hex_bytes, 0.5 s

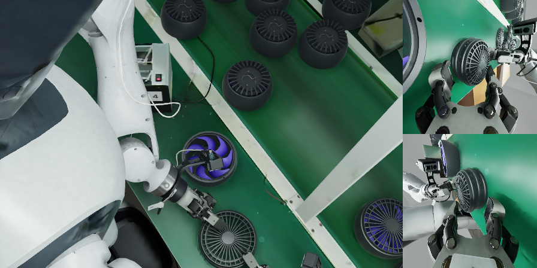R 112 976 114, -39 47 79, 36 87 -34, 63. L 32 975 216, 72 59 -38, 33 -76 -56, 73. Camera 1025, 0 92 40, 100 0 0

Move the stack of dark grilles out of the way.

7EB84485C8008008007B37D97B485F800800800672
